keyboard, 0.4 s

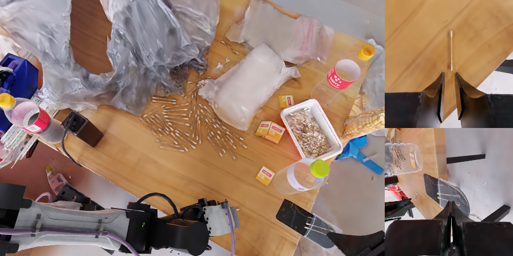R 356 736 -42, -38 56 74, 50 79 -34, 0. L 48 726 5, 74 64 21, 27 1 -96, 16. Camera 758, 0 95 31, 100 0 0

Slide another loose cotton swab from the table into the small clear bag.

L> d2 f10 w1 q1
